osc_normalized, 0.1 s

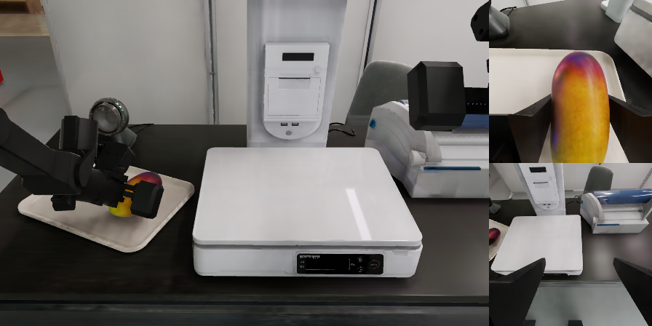R 350 -248 321, 76 2 -65, 0 -100 -2, 86. L 584 223 44, 71 -28 -65, -38 -93 -1, 54. Camera -49 -2 506, 85 1 -52, 1 -100 0

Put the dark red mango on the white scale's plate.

[0.000, 0.000, 0.000, 0.000, 0.000, 0.000, -1.00, 0.000, 0.000, 0.040, 0.000, 0.000, 0.000, -0.09]
